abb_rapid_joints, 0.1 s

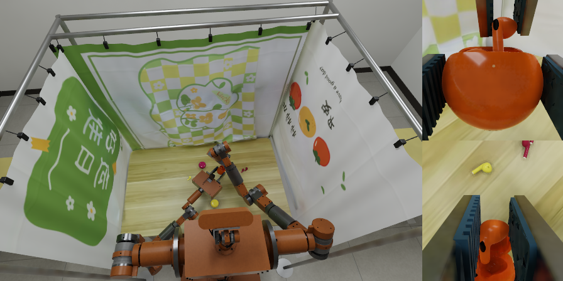R joints 148 -116 -108 -69 -23 126 61, 490 -79 170, 21 -29 -94, -71 -70 5, 16. L joints -83 -90 142 -103 25 13 -21, 462 -39 141, 68 -73 -6, -73 -68 2, 48. Camera -118 41 1395, 54 -3 -84, -8 -100 -2
T_ROB_R: MoveAbsJ [147.9,-115.8,-107.6,-69.1,-23.1,126.0,61.2], vmax, fine, tool0;
T_ROB_R: g_MoveTo 15.7;
T_ROB_L: MoveAbsJ [-83.4,-90.4,142.3,-103.1,25.3,13.4,-21.0], vmax, fine, tool0;
T_ROB_L: g_MoveTo 48.5;

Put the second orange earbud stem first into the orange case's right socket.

T_ROB_R: MoveAbsJ [147.4,-116.1,-107.7,-68.8,-22.9,125.7,61.6], vmax, fine, tool0;
T_ROB_R: g_MoveTo 10.0;
T_ROB_L: MoveAbsJ [-83.9,-90.0,142.5,-103.5,25.1,13.5,-21.1], vmax, fine, tool0;
T_ROB_L: g_MoveTo 5.9;
